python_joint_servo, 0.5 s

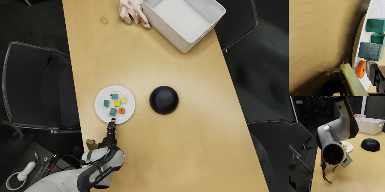R joints -27 15 10 -141 116 138 -69, 548 -53 25, 73 42 -53, 46 28 85, 30. Camera 569 -243 1078, 18 12 -98, 54 -84 0
arm.servo_j([-0.479, 0.267, 0.176, -2.467, 2.033, 2.413, -1.196])
arm.gripper.move(0.030)

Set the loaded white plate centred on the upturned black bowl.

arm.servo_j([-0.483, 0.278, 0.175, -2.462, 2.029, 2.408, -1.199])
arm.gripper.move(0.000)
